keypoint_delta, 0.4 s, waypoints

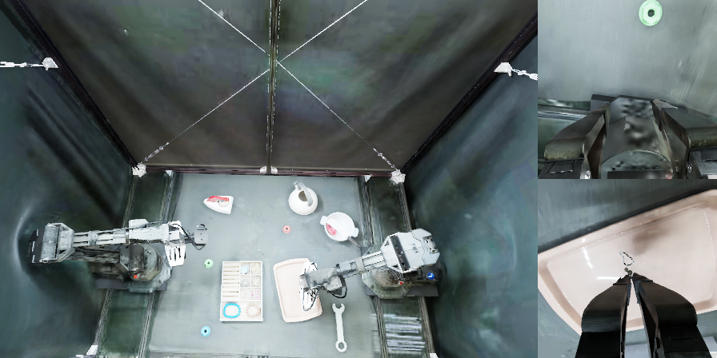R 160 1211 146, 3 100 1, -12 2 -99, 0. L -300 1120 262, 0 100 0, 20 0 -98, 40. Camera 1251, 2 90 44, 100 -2 0

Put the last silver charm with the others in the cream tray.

R397475494502500489485500507 L499500500502500495500500504
